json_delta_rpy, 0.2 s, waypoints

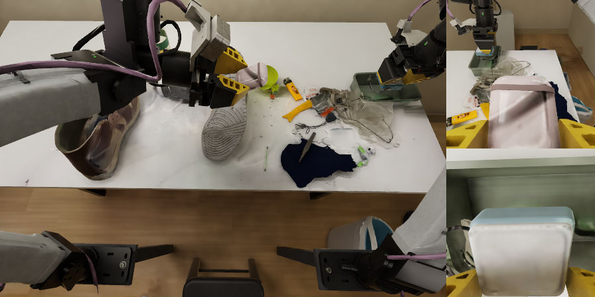R 451 -441 90, 4 1 -100, 6 -100 -1, 54. L 318 -23 244, 2 -98 -22, -100 -3 2, 45. Camera 57 2 542, 39 1 -92, 2 -100 -1

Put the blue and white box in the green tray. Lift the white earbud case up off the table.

{"right": {"position": {"x": -1.5, "y": 1.3, "z": -23.3}, "rotation": {"roll": 0.1, "pitch": 0.3, "yaw": 0.0}, "grip": 0.52}, "left": {"position": {"x": -0.1, "y": 0.0, "z": -0.2}, "rotation": {"roll": 0.0, "pitch": 0.1, "yaw": 0.0}, "grip": 0.44}}
